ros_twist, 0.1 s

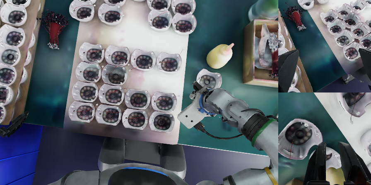R 259 -130 79, 15 15 -98, 56 80 21, 18. L 163 344 225, 72 -39 -58, -46 -89 3, 82. Camera 146 26 853, 14 2 -99, 13 -99 0

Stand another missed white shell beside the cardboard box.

right_twist: {linear: {x: -0.013, y: 0.199, z: -0.013}, angular: {x: 0.04, y: 0.02, z: -0.01}}
right_gripper: {position: 0.018}
left_twist: {linear: {x: 0.000, y: 0.000, z: 0.000}, angular: {x: 0.00, y: 0.00, z: 0.00}}
left_gripper: {position: 0.082}
